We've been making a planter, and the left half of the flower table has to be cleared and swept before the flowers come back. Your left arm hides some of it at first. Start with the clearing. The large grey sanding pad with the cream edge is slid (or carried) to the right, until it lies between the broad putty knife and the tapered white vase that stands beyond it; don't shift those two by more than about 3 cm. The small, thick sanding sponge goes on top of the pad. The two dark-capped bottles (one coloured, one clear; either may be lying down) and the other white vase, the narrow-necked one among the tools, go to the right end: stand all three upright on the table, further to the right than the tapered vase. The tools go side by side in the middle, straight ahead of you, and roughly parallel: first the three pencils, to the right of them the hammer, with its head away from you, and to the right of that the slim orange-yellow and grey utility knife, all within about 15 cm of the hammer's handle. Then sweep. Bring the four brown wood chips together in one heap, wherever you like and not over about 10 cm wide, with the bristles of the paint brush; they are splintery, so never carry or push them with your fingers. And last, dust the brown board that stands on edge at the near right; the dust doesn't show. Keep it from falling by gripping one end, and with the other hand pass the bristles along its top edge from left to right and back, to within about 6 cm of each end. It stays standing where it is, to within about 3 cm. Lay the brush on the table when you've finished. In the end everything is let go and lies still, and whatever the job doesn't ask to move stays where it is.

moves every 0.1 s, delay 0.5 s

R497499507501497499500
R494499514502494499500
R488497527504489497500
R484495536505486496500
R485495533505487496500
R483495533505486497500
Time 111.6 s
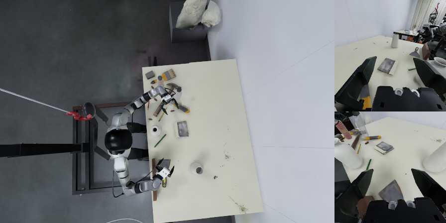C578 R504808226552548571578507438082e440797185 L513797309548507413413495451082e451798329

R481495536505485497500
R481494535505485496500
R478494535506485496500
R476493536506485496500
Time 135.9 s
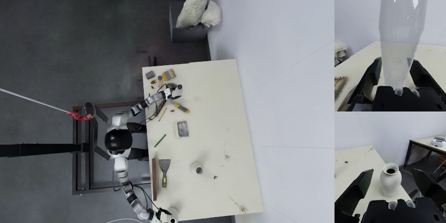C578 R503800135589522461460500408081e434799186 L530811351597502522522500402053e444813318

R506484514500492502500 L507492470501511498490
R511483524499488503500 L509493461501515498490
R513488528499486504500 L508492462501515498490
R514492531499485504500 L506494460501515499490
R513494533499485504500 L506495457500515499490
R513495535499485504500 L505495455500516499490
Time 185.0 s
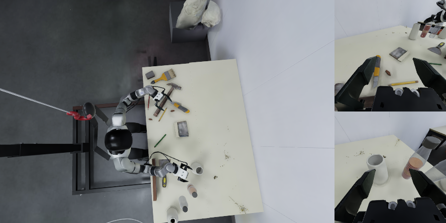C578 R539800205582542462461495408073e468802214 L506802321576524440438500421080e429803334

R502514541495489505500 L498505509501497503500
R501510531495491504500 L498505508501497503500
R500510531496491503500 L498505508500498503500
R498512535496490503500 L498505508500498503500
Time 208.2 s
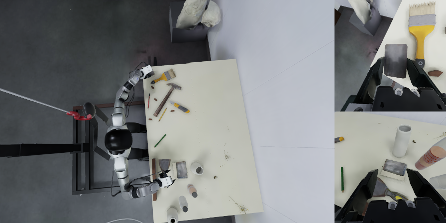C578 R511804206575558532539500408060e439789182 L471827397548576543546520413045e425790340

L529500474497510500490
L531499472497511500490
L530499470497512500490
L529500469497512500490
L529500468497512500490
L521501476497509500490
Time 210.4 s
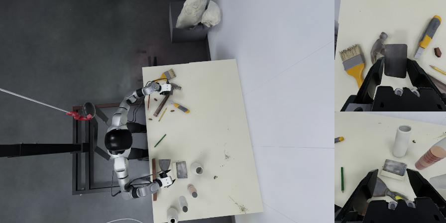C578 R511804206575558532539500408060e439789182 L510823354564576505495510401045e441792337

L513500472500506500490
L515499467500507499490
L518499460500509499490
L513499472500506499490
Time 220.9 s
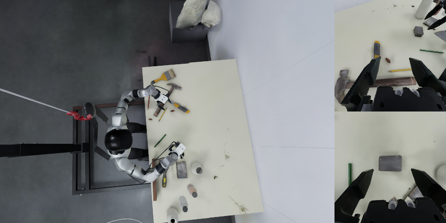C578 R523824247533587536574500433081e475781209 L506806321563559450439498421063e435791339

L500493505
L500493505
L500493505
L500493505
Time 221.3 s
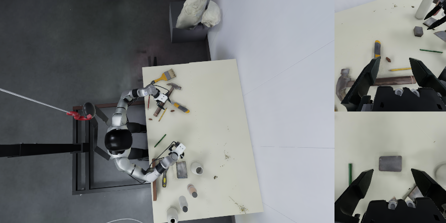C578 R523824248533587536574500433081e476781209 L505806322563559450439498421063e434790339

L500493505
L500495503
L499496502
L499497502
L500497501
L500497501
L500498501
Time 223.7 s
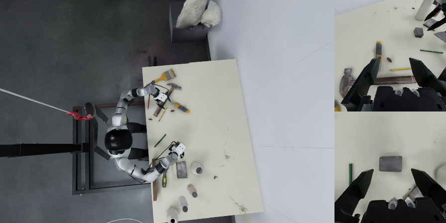C578 R523824248533587536574500433081e476782209 L505804323565558450440499420063e434790339

R505518497
R500518498
R496516498499500503460
R500506497499501500460
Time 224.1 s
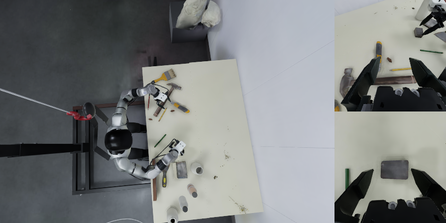C578 R524832253532587537574501433081e476785213 L505804323565558450440499420063e434790339

R501503497499501500460
R500503497500500500460
R499503498500500500460
R500502497500500500460
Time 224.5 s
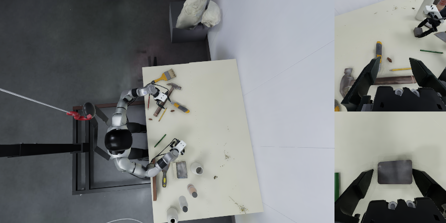C578 R525837253533587536573500432075e476787215 L505804323565558450440499420063e434790339

R500499497
R500495497
R500488497
R500481498
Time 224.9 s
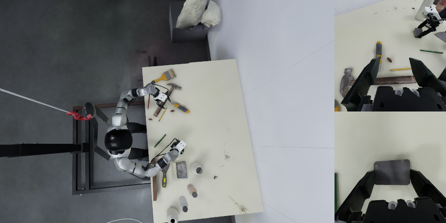C578 R526838253534587537573500432066e476788215 L505804323565558450440499420063e434790339

R500476499
R500476499
R500484499
R500493499
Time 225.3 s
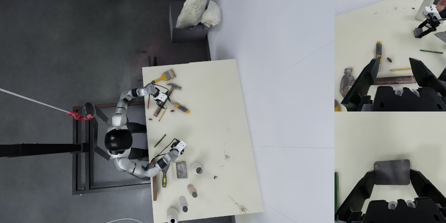C578 R525837253533587536573500432066e476787215 L505804323565558450440499420063e434790339

hold
R501498499
R501498499
R501498499
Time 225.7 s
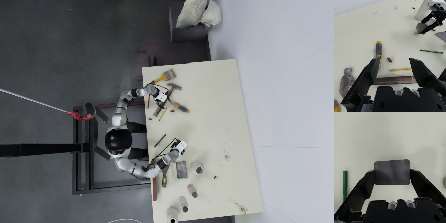C578 R526829252534587535573499432066e477784214 L505804323565558450440499420063e434790339

hold
hold
hold
hold
hold
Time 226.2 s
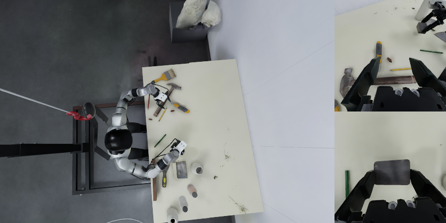C578 R525829252533587535573500432066e477783214 L505804323565558450440499420063e434790339

R501498492500502500490
R502497483500505501490
R503495472500507501490
R502496465500509502490
R501496465500509502490
R500496466500509501490
R500496464500510501490
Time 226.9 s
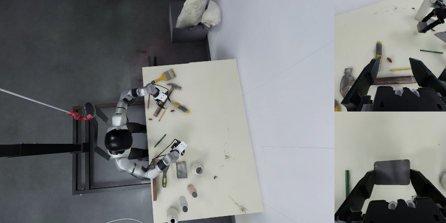C578 R526827250535587535572499430066e476782212 L505804323565558450440499420063e434790339

R500496462500510501490
R499498462501511501490
R498500460501511501490
R499501467500510500490
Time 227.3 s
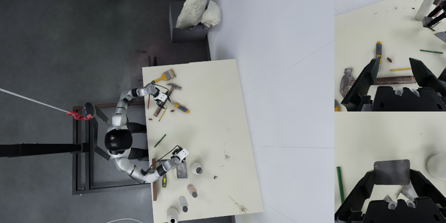C578 R528825238538587531564500423066e475781207 L505804323565558450440499420063e434790339

R500505469500509500490
R499510469500510500490
R499510473500508500490
R500513482500506500490
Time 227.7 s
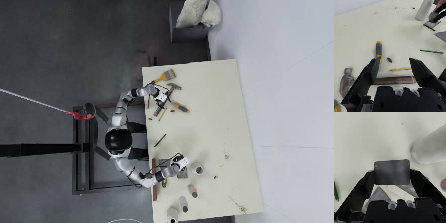C578 R528823222541588525552500415066e471779200 L505804323565558450440499420063e434790339

R500516487500504500490
R500517488500504500490
R500516493
R500514496
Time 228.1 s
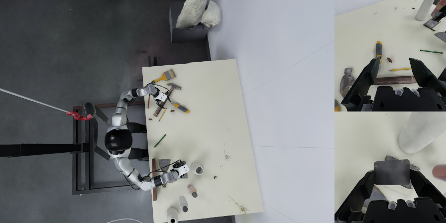C578 R527824213544587521543499410066e468780197 L505804323565558450440499420063e434790339

R499513496
R499512496
R499509496
R499510496
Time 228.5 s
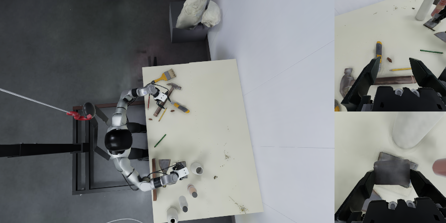C578 R527828210545587520541500409066e467781195 L505804323565558450440499420063e434790339

R499511495
R499511495
R499508496499501501517
R498507496498501502517
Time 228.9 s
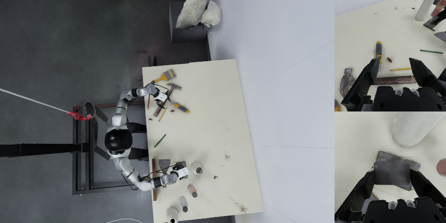C578 R527831210545587521540501409066e467783196 L505804323565558450440499420063e434790339

R497506496498501502514
R497505496
R498505496
R498504496
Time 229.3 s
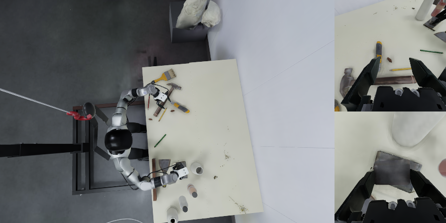C578 R528833210546586521540501408067e467784196 L505804323565558450440499420063e434790339

R498504496
R498504496
R498504496
R498504496
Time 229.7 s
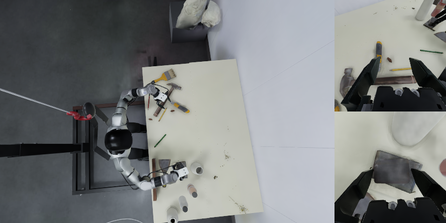C578 R528833210545587520540500408081e467784196 L505804323565558450440499420063e434790339

R498504496
R498504496
R498504496
R498504496
R498504497
R499503498
R499502499
R499502499
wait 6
R500496500 L502502494502502501475
R499493500 L503503488504505501475
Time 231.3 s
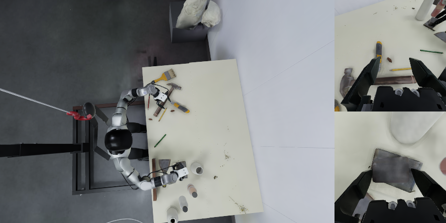C578 R527834209545587519539500408081e467784196 L505804323565558450440499420063e434790339

R498485500 L504507476508511503484
R498478500 L505511468511515504500
R498474501 L504514464513518504500
R497474501 L502518463514519505500
R498482501 L500518462514520505500
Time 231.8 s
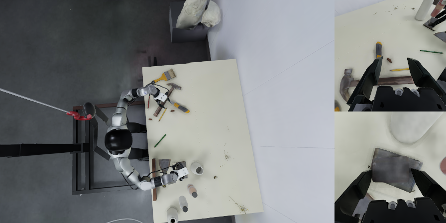C578 R527834209544588519539500408081e467784196 L505804322564558450438500421048e435789339

R499491502 L499517463514520504500
R500496502 L496518465514520504500
R501496502 L495517466515520503500
R501496502 L494516467515520502500
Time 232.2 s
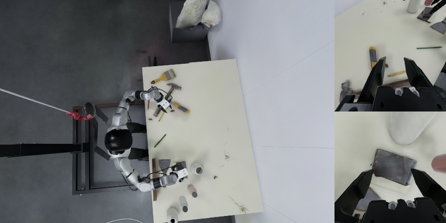C578 R526828208544588518539499408081e466781195 L508805311554565447425507434039e441787338

R501496501 L493515469514520502500
R501496502 L492515471514520502500
R501496502 L492513472514521501500
R501496501 L491513473515521500500
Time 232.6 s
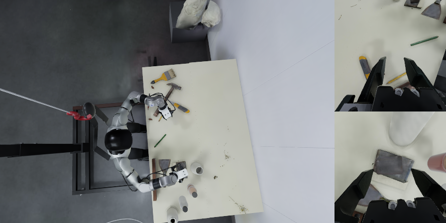C578 R525826208544588518539499408081e466780194 L507810296536577447410513458039e450786334

R501497501 L491513474515521500500
R501497501 L490512476514520500500
R501497501 L490511478514520500500
R501497501 L490511480514520500500
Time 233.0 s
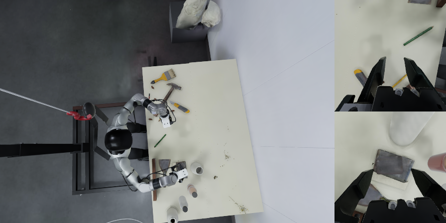C578 R525826208544588518539499408081e466780194 L504814287523584451403515480039e456784331

R501497501 L490511480515520499500
R501497501 L490510482515520499500
R501497501 L490510484515519499500e514485480
R501497501 L490509485514519499500e513483480
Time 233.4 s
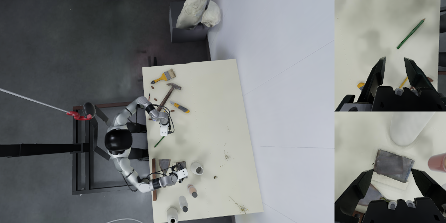C578 R525825208544588518539499408081e466780194 L500819277510592462402515511039e463782324

R501497501 L489510487513518500500
R501497501 L490509490509513500500
R501497501 L493506493508511499500
R501497501 L495503493507510498500
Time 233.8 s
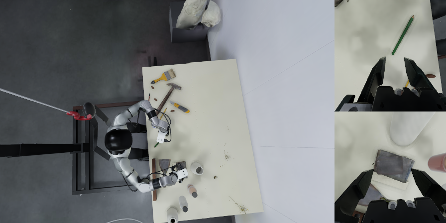C578 R525825208544588518539499408081e466780194 L496822270503597475407512534039e468781318

R501497500 L497502492507510498500e505487486
R501497500 L498502494506509498500e505486487
R501498500 L497502495504506499500
R501498500 L495504495504507500500
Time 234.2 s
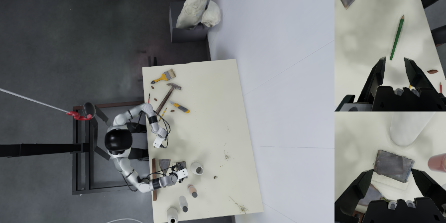C578 R525825208544588518539499408081e466780194 L491825266498599488416505553039e472776311

R501498500 L496502494505508499500
R501498500 L497501494505508499500
R501498500 L500500496504504498500
R501498500 L503499498502502498500e501492494
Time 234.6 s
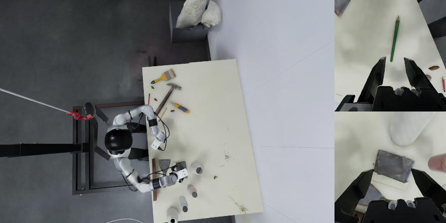C578 R525825208544588518539499408081e466780194 L490826265499600495422503562039e473774308

R501498500 L504498499e501492496
R501498500 L502499499
hold
L502498499
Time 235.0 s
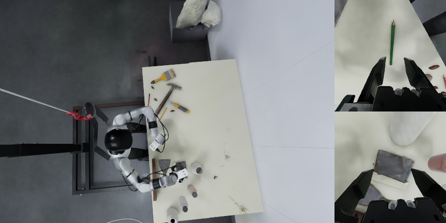C578 R525825208544588518539499408081e466780194 L488827263497600499427499568039e473773306

L502498499
L502498498
L502498498
L502498498
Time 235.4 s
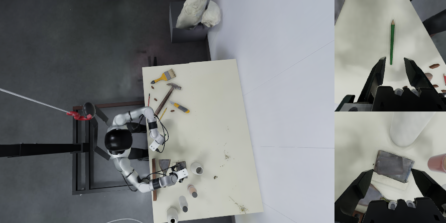C578 R526825208544588518540499408081e466780194 L488827263498600500427499569039e474772305

L502498498
L502498498
L502498498
L503508497
L503518496
L503526496501499499500
L505528497
L505523499
L505517500
L504511500
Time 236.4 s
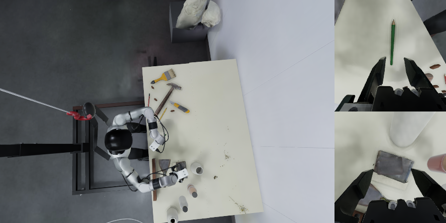C578 R526825208545588518539499408081e466779194 L488830263497600500427498569039e474773304

L503509499
L503507499
L502509499
L501508500500501498462
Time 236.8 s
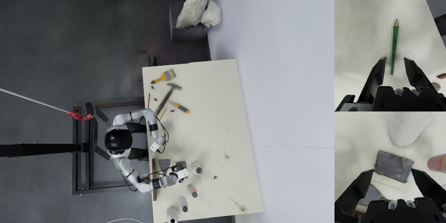C578 R526825208545588518539499408081e466779194 L488838262497600500426498567039e474778302

L501508500500501499462
L497508503502500501477
L496508502502500501493
L496508502502500501493
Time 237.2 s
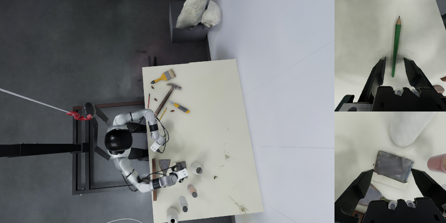C578 R526825208545588518539499408081e466779194 L489840262498600500426498568038e474779302

L496508502502501501493
L496504502
L496500502
L496493502
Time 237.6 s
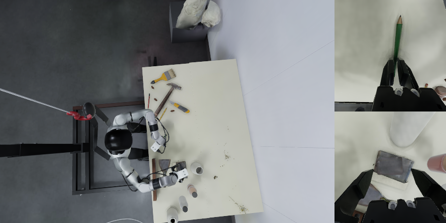C578 R526825208545588518539499408081e466779194 L490840261500600499427501568008e474779302

L498486502
L499478500
L499475498
L499483498
L499492497
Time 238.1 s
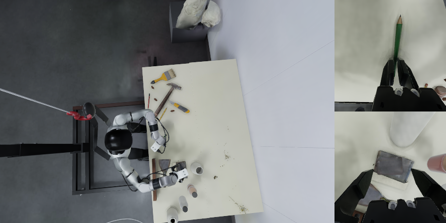C578 R526825208545588518539499408081e466779194 L490840262500600500426500568008e474778302

L500497498
L500497498
L500497498
L501498498
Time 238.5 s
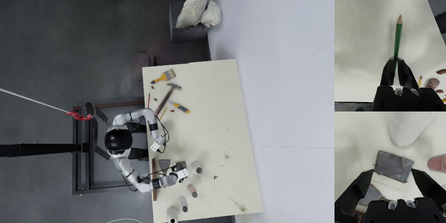C578 R526825208545588518539499408081e466779194 L490833262500600501427499568008e474775303

L501498498
L501497498
L501497498
L501498498
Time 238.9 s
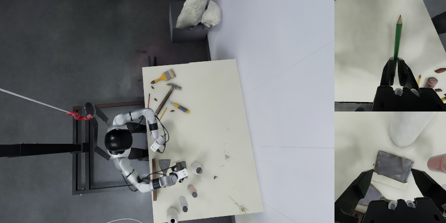C578 R526825208545588518539499408081e466779194 L489833262499600501427499568008e474774303

L501498498
L501498498
L501498498
L504496499499503499493
L506495501499507500493
L510493505499514500493
L515492508500519500493
L518490511500523499493
L518491513500524499493
L516492515500525498493
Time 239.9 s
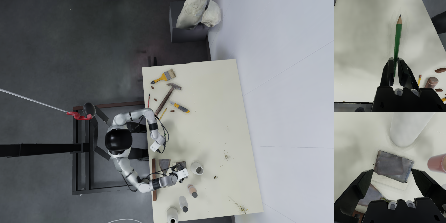C578 R526825208545588518539499408081e466779194 L489832262499600500428499569008e474774303

L514492515500525498493e499491501
L512495514500524498493e500492499
L510499514501523499493
L506506512501521500493
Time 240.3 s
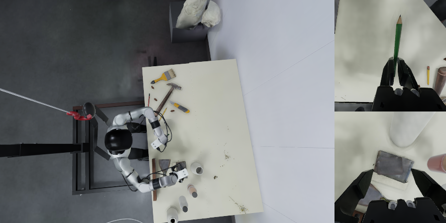C578 R526825208545588518539499408081e466779194 L493829265497600499445499583008e474773305

L506510511501519499493
L503517508502515500493
L501521506502510500493
L501518505502507500493
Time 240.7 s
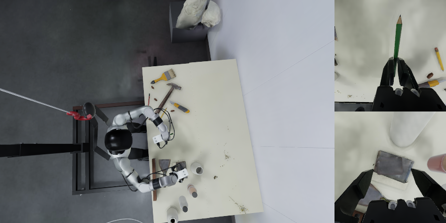C578 R526825208545588518539499408081e466779194 L498827270499600499471501596008e473771306

L501516505502503500493
L501513503
L501512503
L501511503
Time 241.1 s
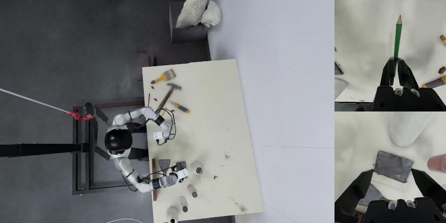C578 R526825208545588518539499408081e466779194 L500830272499600498491501600008e474773305

L501509503
L500509503
L500510503
L500510502
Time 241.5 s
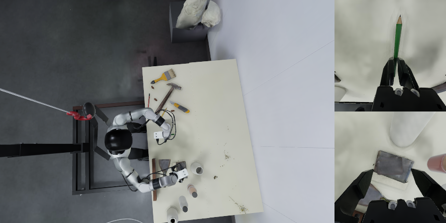C578 R526825208545588518539499408081e466779194 L500836273499600499495501600008e474776303

L500506502501500499517
L500503503501501499517
L500502503501501500513
L500502502
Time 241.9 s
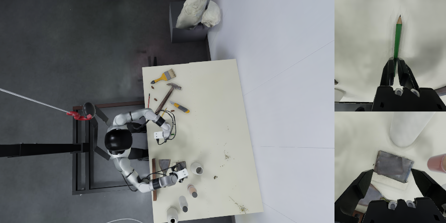C578 R526825208545588518539499408081e466779194 L500838273499600499495501600008e474777303

L499502502
L499502502
L499502502
L499502502
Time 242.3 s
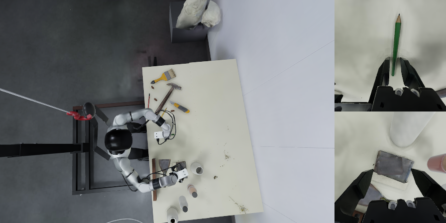C578 R526825208545588518539499408081e466779194 L500840273500600499495501600022e474778303

L500502503
L500502503
L500502502
L499502502
L499502502
L499503502
L500502503
L500502503
L499502502
L499502502
L499502502
L500502503
L500494503
L500486502
L501472506500497500500
L503462508499494500500
L507469519498490498535
L509481527498486497535
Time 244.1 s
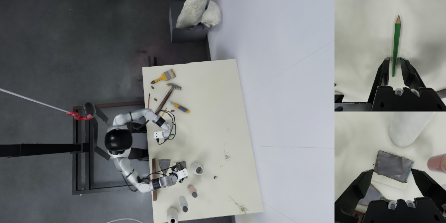C578 R526825208545588518539499408081e466779194 L500840273499600499496501600022e474777303

L508491527498487498521
L509494528498487497505
L509497532498487496500
L508499534499487496500
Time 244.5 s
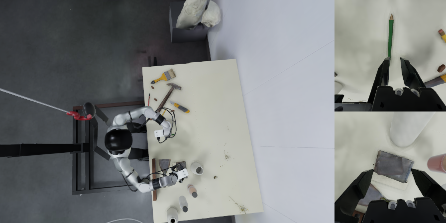C578 R526825208545588518539499408081e466779194 L502830277501600500491500600029e473773306

L507500535500488495500
L507500537500487495500
L506501537501487495500
L504502537501488495500
